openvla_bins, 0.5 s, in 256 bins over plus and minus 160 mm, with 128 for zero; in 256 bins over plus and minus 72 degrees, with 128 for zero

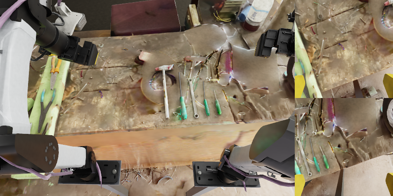R 366 -115 528, 16 9 98, 96 21 -18, 94. L -209 -126 567, 13 10 99, 96 25 -15, 91. Camera 710, -4 -51 -86

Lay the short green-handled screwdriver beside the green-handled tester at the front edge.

128 128 128 128 128 128 255 112 123 123 130 123 117 255
